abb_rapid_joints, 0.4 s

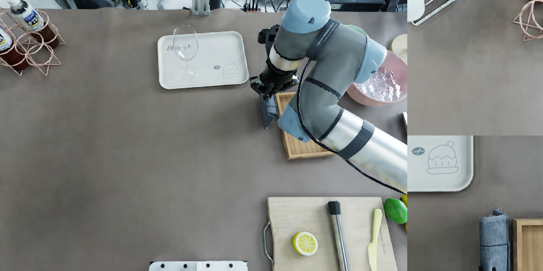R joints 46 -50 86 -92 120 49, 571 -202 115, 0 0 -100, 9 -100 0, 9. L joints -90 -98 -88 -83 -138 -12, 539 793 231, -4 -5 -100, 22 -97 4, 87. Camera 199 -6 791, 34 -1 -94, -1 -100 1
T_ROB_R: MoveAbsJ [46.2,-50.1,86.3,-91.7,119.6,48.7], vmax, fine, tool0;
T_ROB_R: g_MoveTo 9.1;
T_ROB_L: MoveAbsJ [-89.7,-97.6,-88.0,-82.6,-138.4,-12.0], vmax, fine, tool0;
T_ROB_L: g_MoveTo 87.4;

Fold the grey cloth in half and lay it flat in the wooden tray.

T_ROB_R: MoveAbsJ [43.8,-56.8,97.9,-95.5,118.2,51.0], vmax, fine, tool0;
T_ROB_R: g_MoveTo 0.0;
